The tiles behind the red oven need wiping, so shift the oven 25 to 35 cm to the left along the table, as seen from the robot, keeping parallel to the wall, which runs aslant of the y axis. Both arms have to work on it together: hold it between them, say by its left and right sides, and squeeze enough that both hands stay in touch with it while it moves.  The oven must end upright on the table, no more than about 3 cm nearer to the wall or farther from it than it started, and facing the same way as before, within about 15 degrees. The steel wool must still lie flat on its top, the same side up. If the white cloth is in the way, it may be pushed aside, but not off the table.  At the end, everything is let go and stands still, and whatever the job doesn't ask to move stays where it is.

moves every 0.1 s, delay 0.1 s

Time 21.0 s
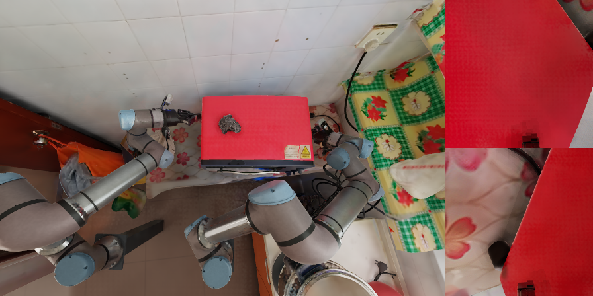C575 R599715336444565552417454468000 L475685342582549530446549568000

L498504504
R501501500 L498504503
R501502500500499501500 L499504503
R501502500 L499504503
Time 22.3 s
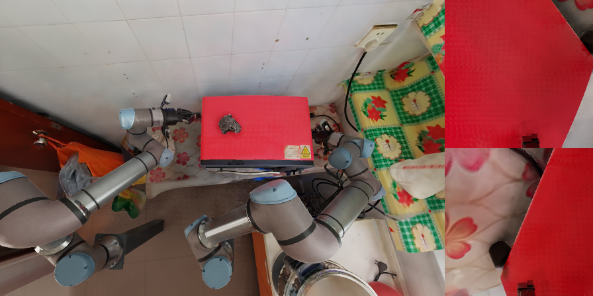C575 R600715336443564552418453467000 L474687344582549530446549568000

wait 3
L501499499
L502499499
L503499499
L504500499
L505500499
L505500500
L505500500
L505500500
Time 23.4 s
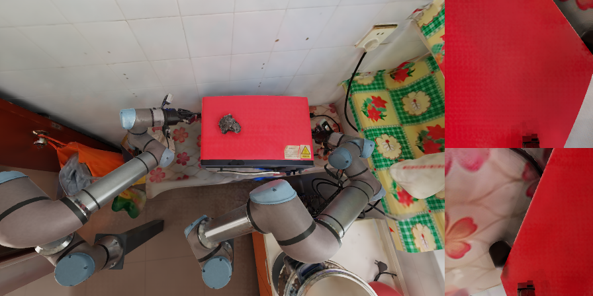C575 R600715336443564552418454468000 L475687344582549530446549568000

L505500500
L505500499
L505500499
L505500499
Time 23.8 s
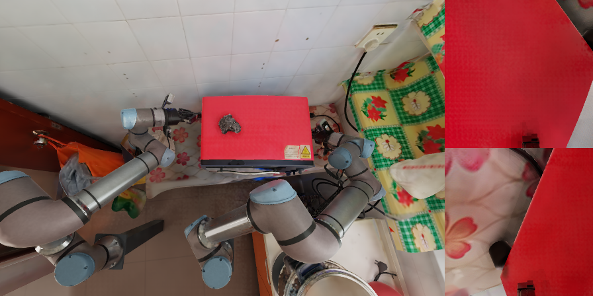C575 R600715336443564552418454468000 L476687344582549530446549568000

L505500499
L506500499
L506501500
L506501500
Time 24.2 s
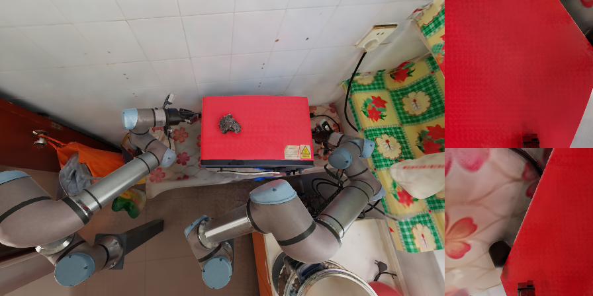C575 R600715336443564552418453468000 L477687344582549530446549568000

L505501500
L500500500
L500500500
L499500499
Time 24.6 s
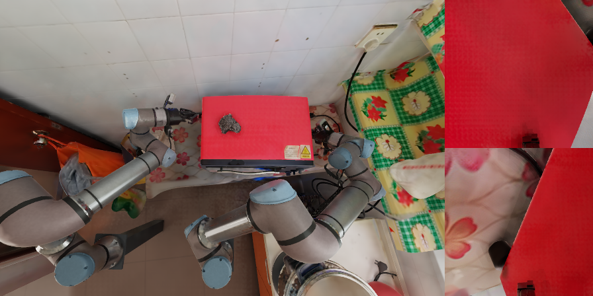C575 R600715336443564552418453468000 L478687344582549530446549568000

L498500499
L497499498
L498499498
L498499499
L498498499
L499498499
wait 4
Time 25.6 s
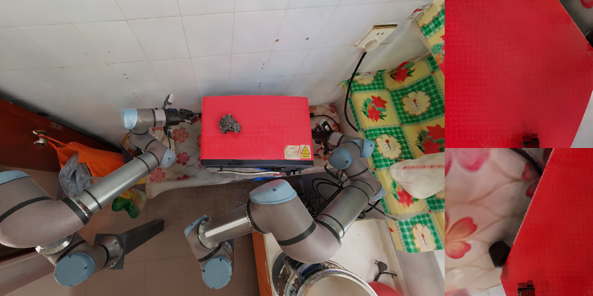C575 R600715336443564552418454467000 L477686343582549530446549568000

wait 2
R499500500
R498500500 L500501501
R497500500
R496500500 L501501501
R495500500
R495499500 L501502501
R494499500 L501502501
R495499500 L501502501
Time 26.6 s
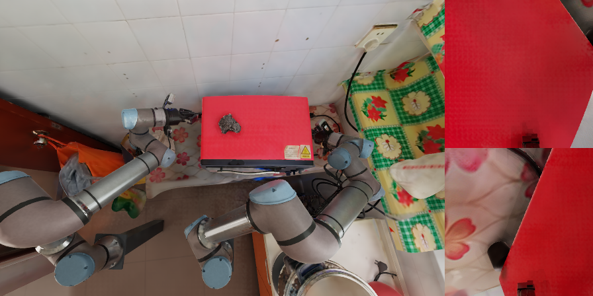C575 R599715336443564552418454468000 L477686344582549530446549568000

R495499500
R497499501
R497499501
R498499501
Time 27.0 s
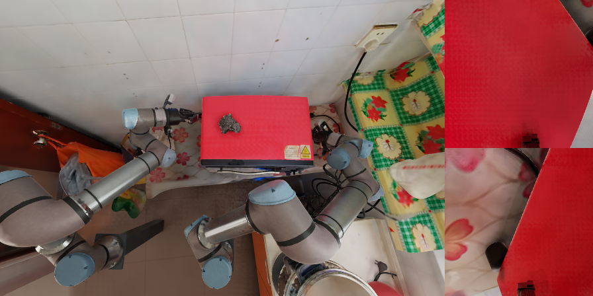C575 R599715336443564552418454468000 L477687344582549530446549568000

R498499501
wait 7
L501500500
R499501500 L502501500
R499502501 L503501500
R498502501 L503501500
R497502501 L504501501
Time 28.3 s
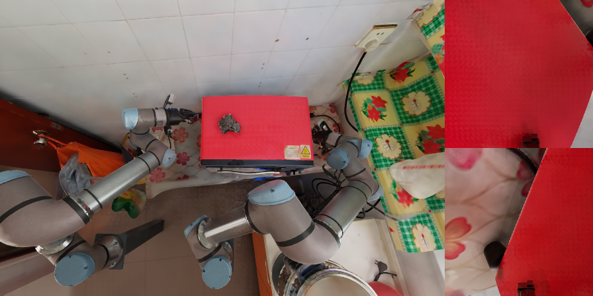C575 R598715336443564552418454468000 L477687344582549530446549568000

R497502501 L504501501
R497502501 L503501501
R498501501 L503500500
R498500501 L503499499
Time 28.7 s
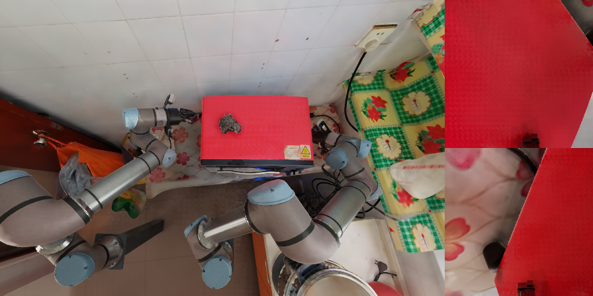C575 R597715336443564552418453468000 L478687344582549530446549568000

R497500501 L503498499
R497499501 L502497498
R497499500 L502496497
R497498499 L502495496
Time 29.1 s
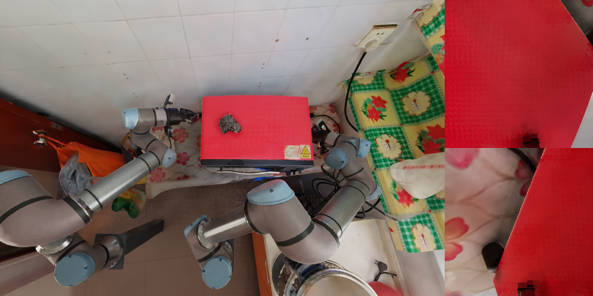C575 R597715337443564552418454468000 L478687344582549530446549568000

R497498499 L502493496
R497498499 L502492495
R496498499 L502492496
R495498500 L502492496
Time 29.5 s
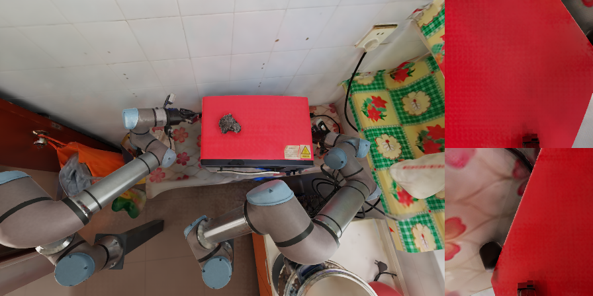C575 R596715336443564552418454468000 L478686344582549530445549568000

R494498500 L501493497
R493498501 L500493497
R490498500 L499493497
R488498500 L498493497
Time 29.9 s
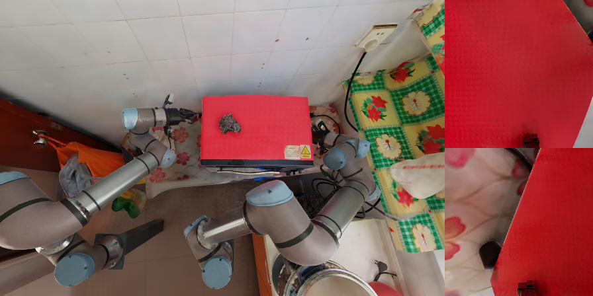C575 R596715336444565552417454468000 L478685343582550530445549568000

R486498500 L496494497
R484499501 L495494497
R482499501 L493494497
R481499501 L492494497
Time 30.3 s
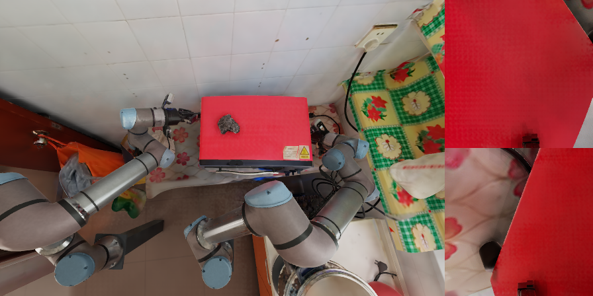C575 R594715336444565552417454468000 L476685343581550530445549568000

R480499500 L491494496
R479499500 L490495496
R477499499 L489495496
R476499499 L488495496
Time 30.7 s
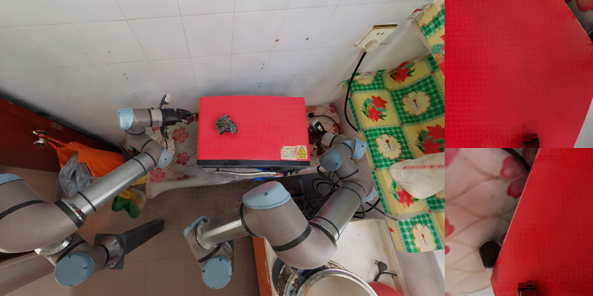C575 R592714336444565552417455468000 L473685343581550530445549568000

R474500499 L486496495
R473500499 L485496495
R471500499 L484496495
R471500498 L483496495
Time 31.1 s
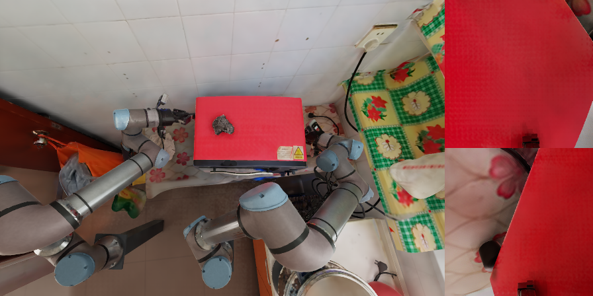C575 R588714335445565552417455468000 L470685342582550530445549568000

R470500498 L482496495
R469499497 L482496495
R468499497 L481496495
R467500496 L481496495
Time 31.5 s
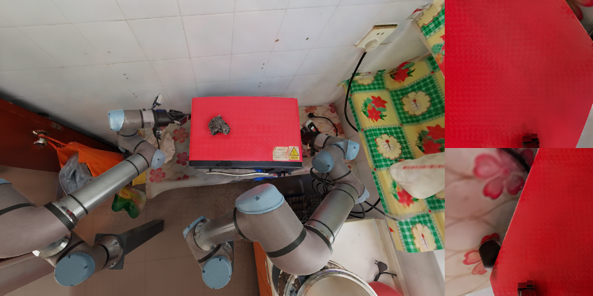C575 R584714334445565552417455468000 L466684341582550530445549568000

R466500497 L480496495
R465500497 L479496494
R465500497 L478496494
R463500497 L477497495
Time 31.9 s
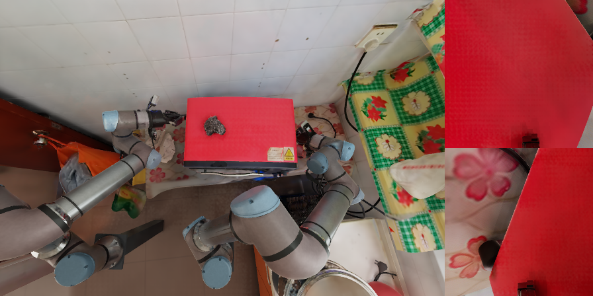C575 R579714334445565552417455468000 L460684340582550530445549568000

R463500497 L477497495
R464500497 L478497495
R468501497 L483497496
R468501497 L482497496
